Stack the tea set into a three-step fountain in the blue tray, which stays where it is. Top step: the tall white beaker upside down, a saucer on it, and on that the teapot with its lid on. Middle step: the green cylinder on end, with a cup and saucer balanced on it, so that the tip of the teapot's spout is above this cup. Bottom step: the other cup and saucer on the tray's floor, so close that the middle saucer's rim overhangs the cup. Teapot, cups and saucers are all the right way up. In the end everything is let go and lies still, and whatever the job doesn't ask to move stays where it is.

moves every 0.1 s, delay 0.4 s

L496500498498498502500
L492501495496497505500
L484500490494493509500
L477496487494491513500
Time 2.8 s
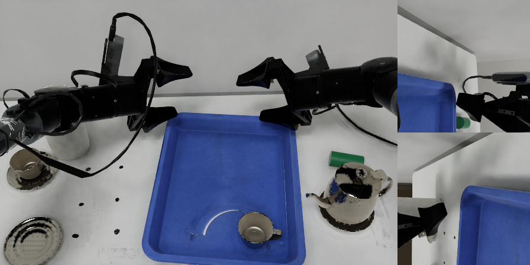C547 R520628392416542535547588506100 L489624394586526543531405495100

L471493485494489516500
L468494484494487518500
L464494483496486519500
L462495482498486520500
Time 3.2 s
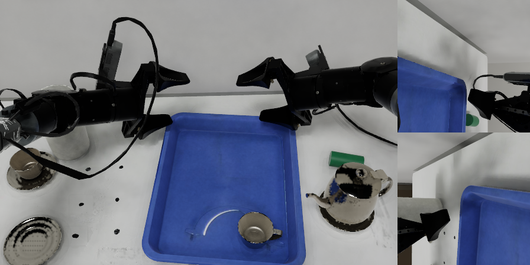C547 R520628392416542535547588506100 L486627391583534545537407503100

L461495481500486520500
L461494481502486521500
L462494481504488521500
L464492481506489522500
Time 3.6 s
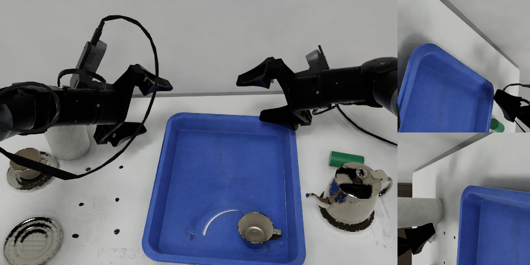C547 R520628392416542535547588506100 L476626385567553552554417516100

L465491483508491522500
L465491484510492522500
L467490486512495522500
L468490488513497523500
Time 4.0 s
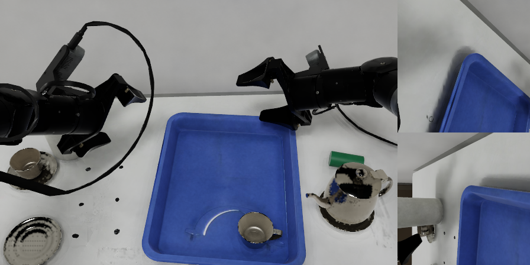C547 R520628392416542535547588506100 L462626378545566560569431524100

L471489490513500523500
L473488492514502523500
L475488494514504523500
L477488495515505522500
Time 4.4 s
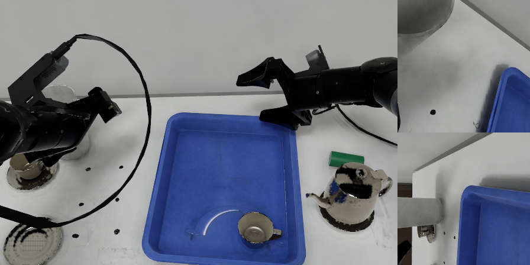C547 R520628392416542535547588506100 L451625373523569569581447525100

L479488497515506521500
L479488499516506520500
L481488503517506519500
L482488505517507519500
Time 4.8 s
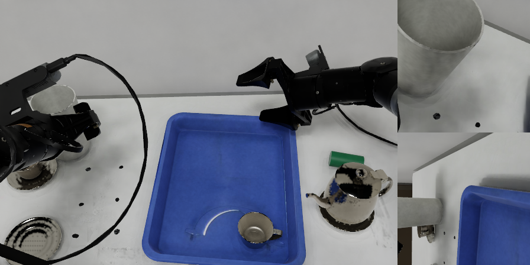C547 R520628392416542535547588506100 L441623369508564576593467518100

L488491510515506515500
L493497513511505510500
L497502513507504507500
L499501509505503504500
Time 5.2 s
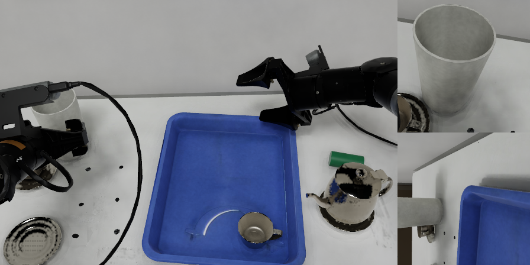C547 R520628392416542535547588506100 L435622368501553585599488507100

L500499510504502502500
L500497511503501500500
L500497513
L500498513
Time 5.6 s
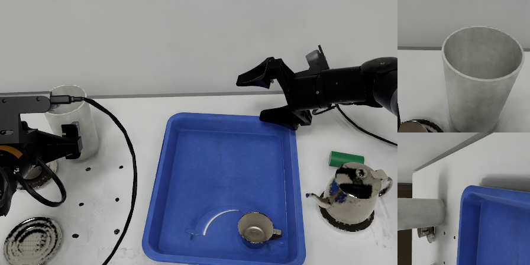C547 R520628392416542535547588506100 L432623371500545589600500500100

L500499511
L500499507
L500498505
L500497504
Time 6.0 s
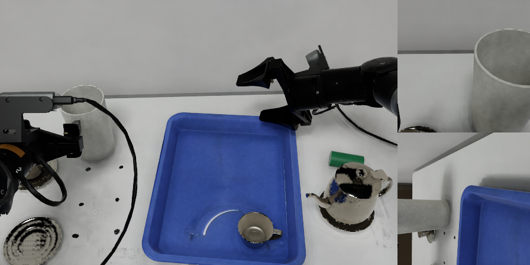C547 R520628392416542535547588506100 L432623374501543590600500499100

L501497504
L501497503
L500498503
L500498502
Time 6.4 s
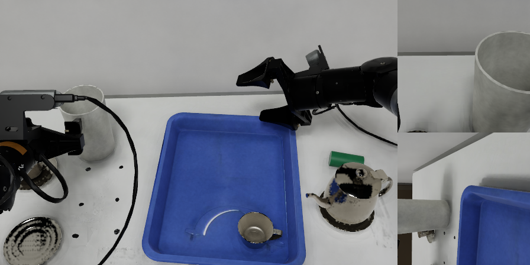C547 R520628392416542535547588506100 L432623374501543590600500499100

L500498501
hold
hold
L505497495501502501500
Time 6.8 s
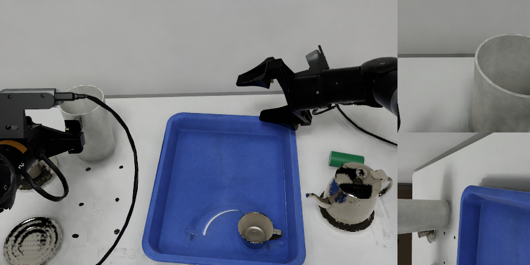C547 R520628392416542535547588506100 L432623375501543590600500499100

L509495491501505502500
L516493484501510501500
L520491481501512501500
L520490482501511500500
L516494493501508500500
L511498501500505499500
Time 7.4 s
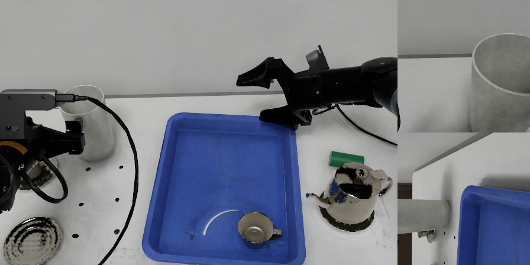C547 R520628392416542535547588506100 L433623374503543590600501496100

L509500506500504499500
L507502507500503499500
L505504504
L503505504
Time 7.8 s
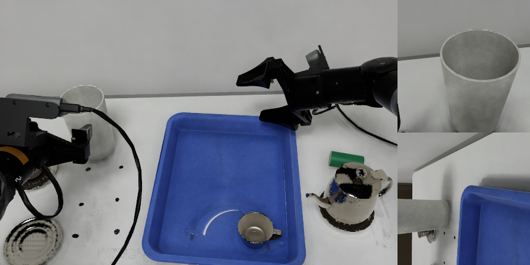C547 R520628392416542535547588506100 L439621370513542590599501485100

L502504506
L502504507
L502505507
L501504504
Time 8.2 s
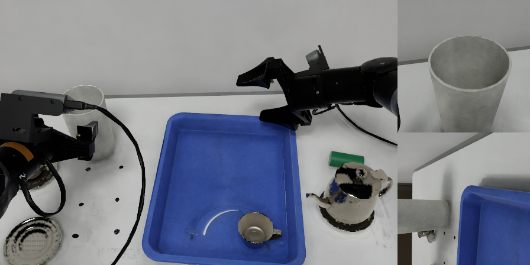C547 R520628392416542535547588506100 L441621372516542589598500482100

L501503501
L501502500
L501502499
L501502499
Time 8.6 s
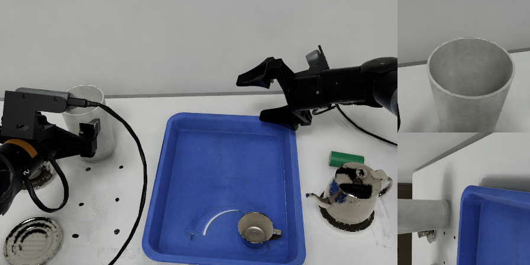C547 R520628392416542535547588506100 L441622375516541590598500482100

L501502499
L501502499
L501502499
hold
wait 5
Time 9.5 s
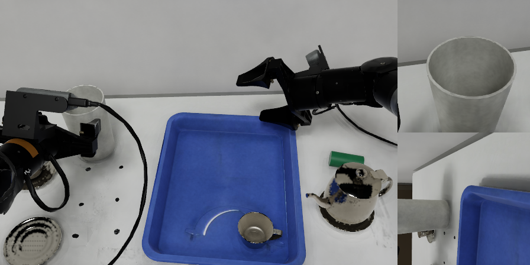C547 R520628392416542535547588506100 L441622375516542589598500482100

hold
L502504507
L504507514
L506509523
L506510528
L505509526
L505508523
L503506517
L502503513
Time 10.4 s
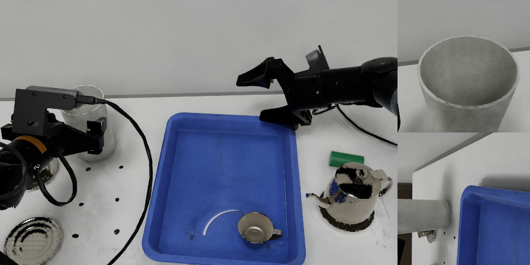C547 R520628392416542535547588506100 L443626381517542589598499482100

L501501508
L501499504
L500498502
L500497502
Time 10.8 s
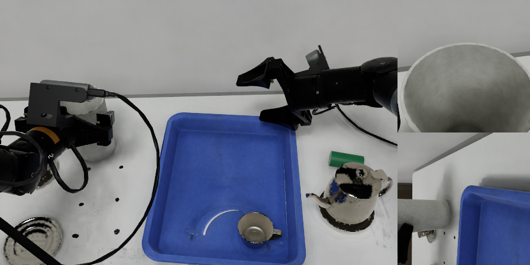C547 R520628392416542535547588506100 L444629387516543589598500482100

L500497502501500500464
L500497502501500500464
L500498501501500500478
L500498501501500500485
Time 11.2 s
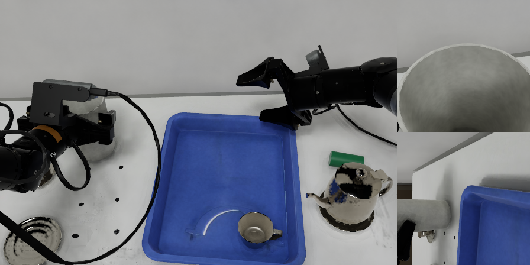C547 R520628392416542535547588506100 L445630388516543589598500482100

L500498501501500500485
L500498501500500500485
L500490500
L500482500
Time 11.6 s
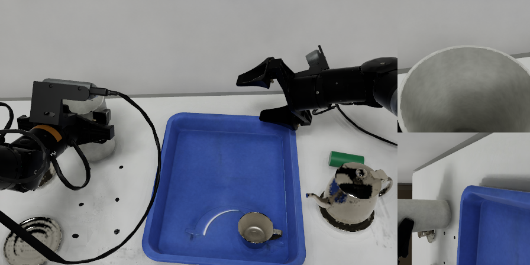C547 R520628392416542535547588506100 L445629388516543589598500482080

L500475500
L500469500
L501470501503500499490
L502475502504500499490
L502481503504501499490
L502484502504501500490
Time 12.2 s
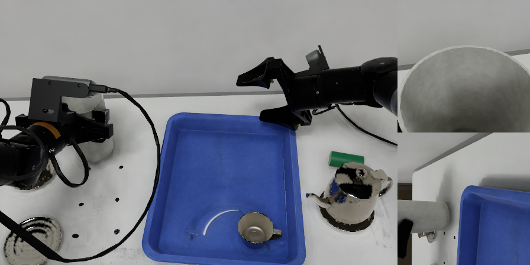C547 R520628392416542535547588506100 L444628387516546587598500483080

L502484502504501500490
L501484503504500500490
L501486503504500500490
L501490502503501500490
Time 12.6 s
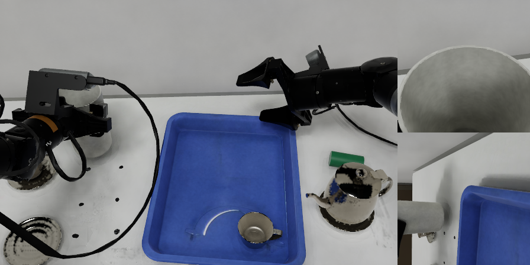C547 R520628392416542535547588506100 L444626387516546587598500483080

L500494501
L500497501
L499498501
hold
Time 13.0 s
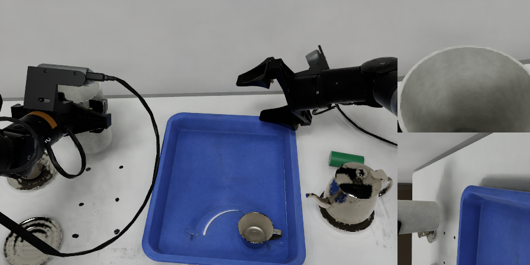C547 R520628392416542535547588506100 L445622388516544588598500482080

hold
hold
hold
hold
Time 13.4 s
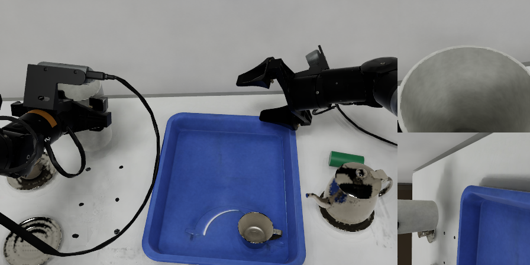C547 R520628392416542535547588506100 L445622388517543589598500481080

R496493498 L501499500500499497490
R492487496500501501500 L502498500500498495490
R484476492501501503500 L504495499501496490490
R479465489503502504500 L505494499501495487490
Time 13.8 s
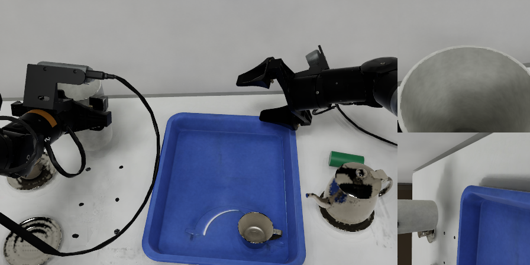C547 R520628392416542535547588506100 L445622388517543589598500481080

R481467492503502504500 L505495499500496489490
R481464492504502504500 L506497497499496487490
R480463491504502504500 L507498496499495486490
R481464491504502504500 L508498496499495485490
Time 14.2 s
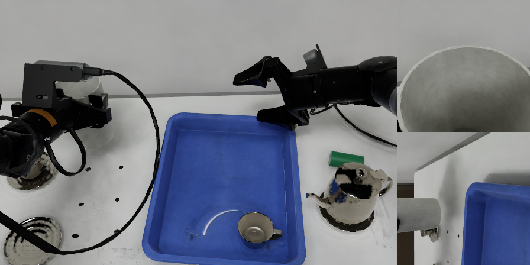C547 R518625391416542535546589505100 L445620388517541590599495484080

R478461490505502504500 L508498496499495484490
R477460489505503504500 L508499496499495482490
R480464490505503503500 L508500497499495484490
R481465490505503503500 L508499497499494482490
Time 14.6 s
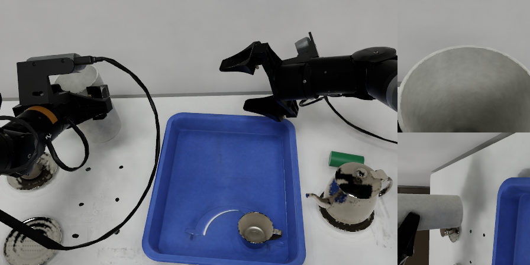C547 R510613387415537538542591506100 L447617389518537591597479490080

R481465490506503503500 L509499496499494479490
R484471492505503502500 L510499496498493476490
R487476493505502502500 L510500496498493476490
R493485496503501501500 L510500496498493476490
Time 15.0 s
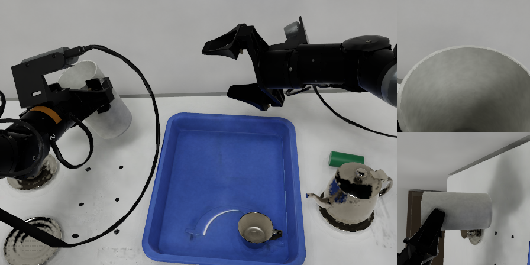C547 R504604385415532541539592509100 L448616389518534592593464494080

R498491498 L509500496498493476490
R500494499 L509501496498494475490
R501495500 L509501496498494475490
R501495500 L510502496498494475490
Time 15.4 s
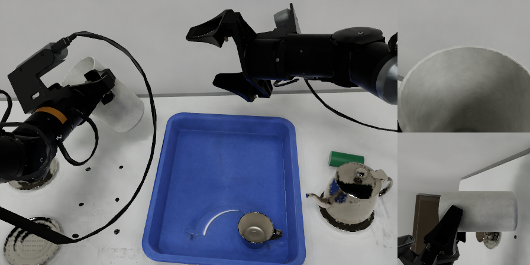C547 R499596382415529545537592512100 L451614388519529594582443501080

R501495500 L510503496498494476490
R500495500 L510504496498495476490
R500497500 L509506496497495476490
L509508496497495475490
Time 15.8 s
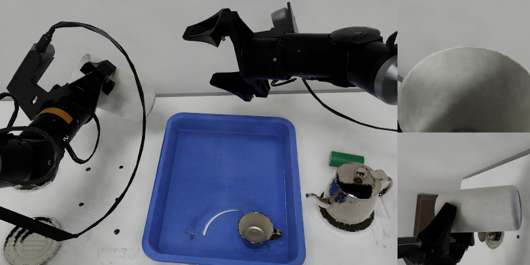C547 R498595382415528545537592512100 L453611388519524595563423507080

L509509496497495475490
L510509496497496476490
L510509495497496476490
L510508495497496476490
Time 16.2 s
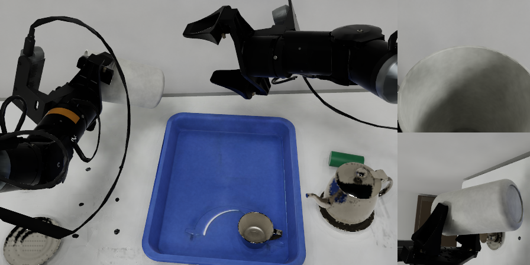C547 R498594382415528545537592513100 L456609388519518597539409509080

L510508496497496476490
L511509496497497476490
L511509496497497476490
L511508496497498477490
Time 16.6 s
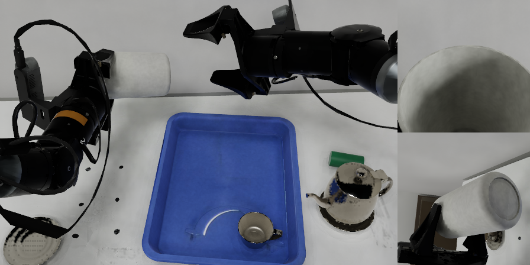C547 R498594382415528545537592513100 L460607387518512598509401511080

L511507496497498479490
L508507497498499483490
L508507498498499484490
L509507498498499485490
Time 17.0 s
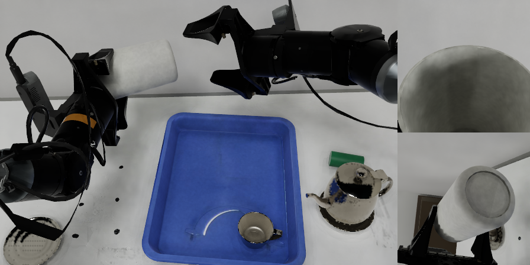C547 R498594382415528545537592513100 L462607386517509598485402511080

L508508498498499489490
L507508498498500492490
L505507499499500493490
L504507499499500496490
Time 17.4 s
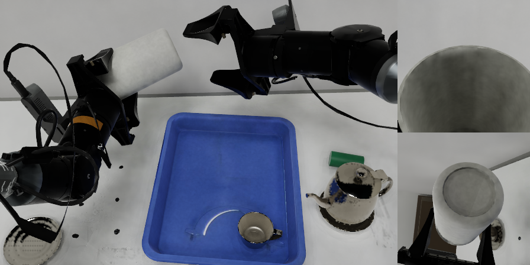C547 R498594382415528545537592513100 L464606386517506598465407511080

L504507499
L504508499
L504508499
L503508500
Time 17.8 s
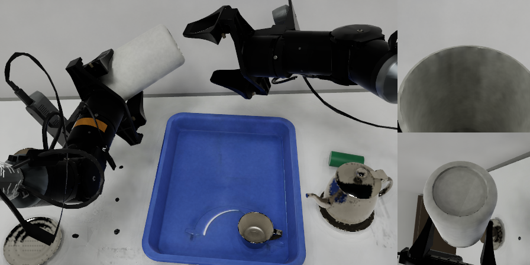C547 R498594382415528545537592513100 L466606386516504599455411511080

L502507500
L501505500
hold
hold
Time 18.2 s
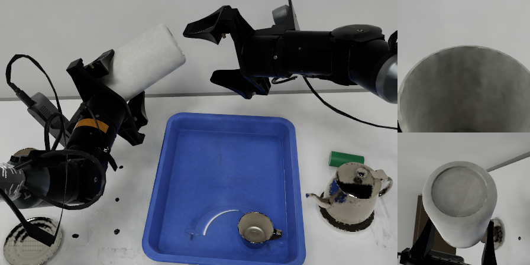C547 R498594382415528545537592513100 L466606385516504599454412511080

hold
hold
R492503505
R484506510
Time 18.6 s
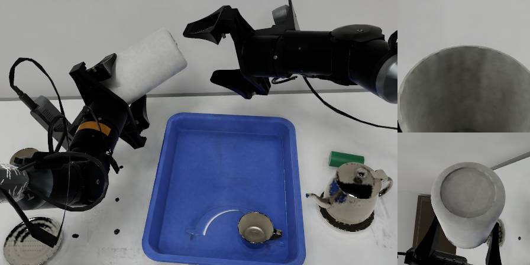C547 R498594382415528545537592513100 L467608385516505599455412512080

R477510515
R473515515
R475516513
R483512509
R487510508
R488508508
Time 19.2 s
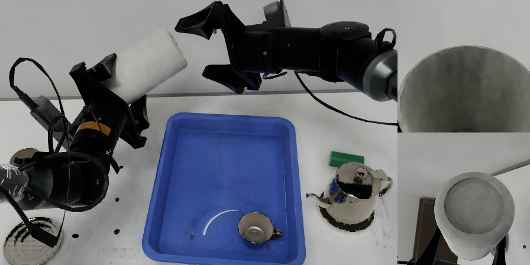C547 R494594385415526546536592514100 L467608385516505599455412512080

R489508508
R489509506
R491509505
R494507504
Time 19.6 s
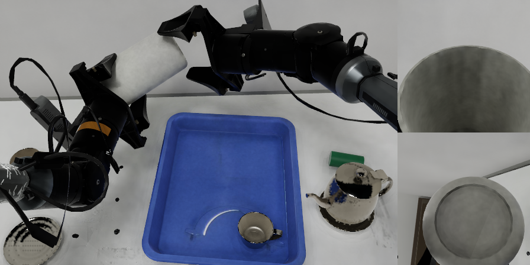C547 R488597388415527545536592514100 L467608385516505599455412512080

R494507504
R493507504
R492507504
R494507503
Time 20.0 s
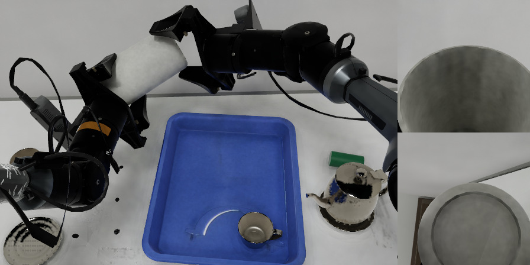C547 R484598390415527545536592513100 L467608385516505599455412512080

R496506502
R499505502
R499505501
R499505501500501499460
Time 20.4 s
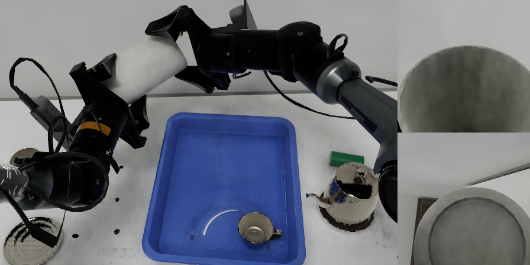C547 R483599391415527545536592513100 L467608385516505599455412512080

R500505501500501499460
R500505501500500499474
R499503499499500500486
R499503499499500500485
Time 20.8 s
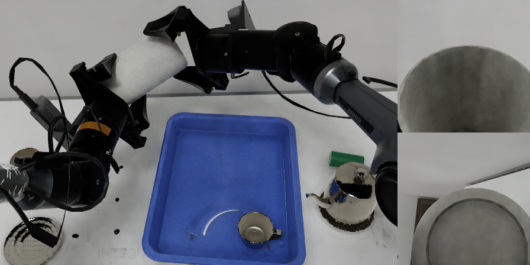C547 R482599391415527545537592513093 L467608385516505599455412512080

R499503499500500500485
R499503499
R499502499
hold
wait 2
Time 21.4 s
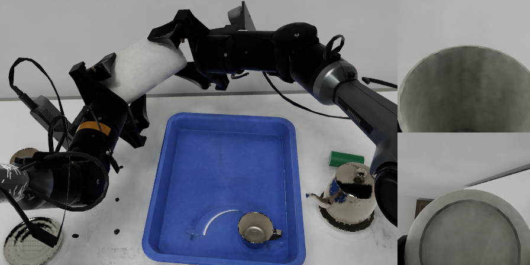C547 R482600391415528546537592513075 L467608385516505599454412512080

hold
hold
hold
hold
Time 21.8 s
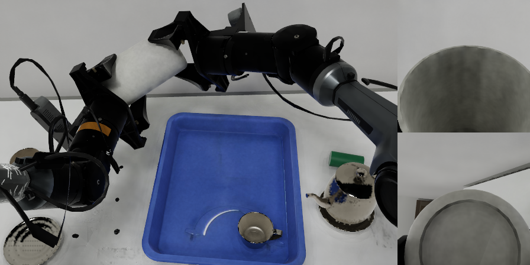C547 R482600391416528546537592512075 L467608385516505599455412512080

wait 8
L501499500500500500521
L501499500500500500521
L500499500500500500515
R503496503 L499504500
R505496504498501502490 L499505500
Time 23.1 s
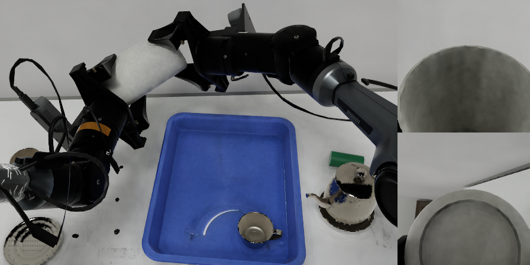C547 R482601391416528546537592513075 L467608385516505599455412512085

R504496504498501502490 L499506500
R504496504 L499505500
R504496503 L498501494
R503496502 L496497487
